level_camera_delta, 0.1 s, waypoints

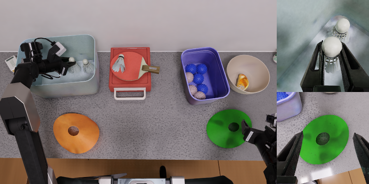R 409 664 127, 20 67 71, 96 0 -27, 73. L -314 766 449, 53 64 55, 71 2 -71, 24. Camera 873, 0 93 36, 100 0 0

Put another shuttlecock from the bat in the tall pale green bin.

R500499500501500500501 L492524509500501497486
